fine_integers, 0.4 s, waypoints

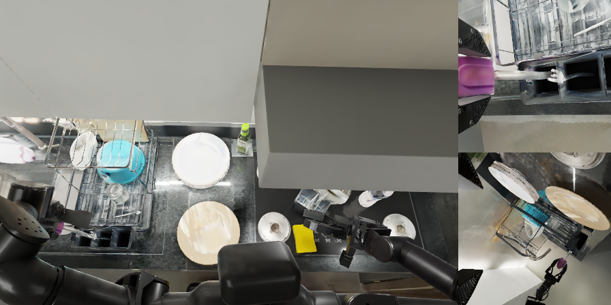R 294 -211 215, 31 95 -8, -52 24 82, 98. L 264 623 220, -1 28 -96, -99 14 5, 53. Camera 36 54 1279, 43 -1 -90, -1 -100 1
29434,-21149,21464,-2783,19291,16088,9784,26386,62325,21982,-19271,22261,3223,5256

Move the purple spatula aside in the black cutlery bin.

29433,-21155,21465,-2775,19293,16090,9776,26243,61919,20658,-19251,22352,3230,1164
